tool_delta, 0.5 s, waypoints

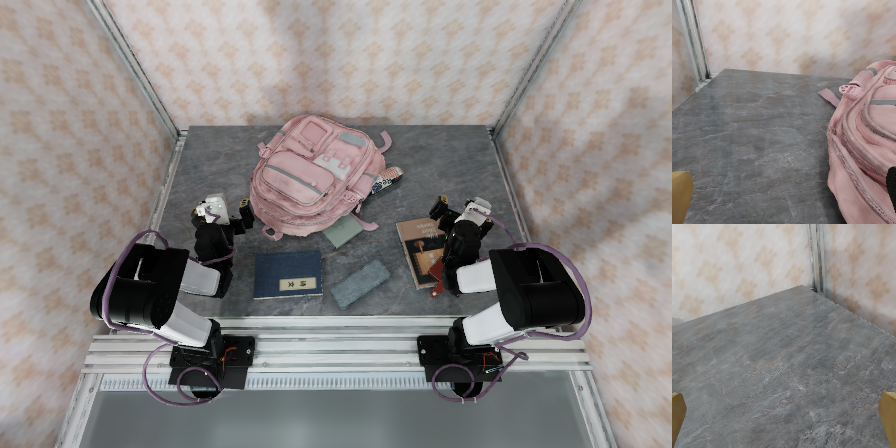R 347 740 473, 34 17 93, 91 17 -37, 97. L -306 734 479, -15 14 98, 99 -3 16, 97. Camera 849, 0 87 49, 100 0 0

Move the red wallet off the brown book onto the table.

R499496466513478479500 L497512478485483523500
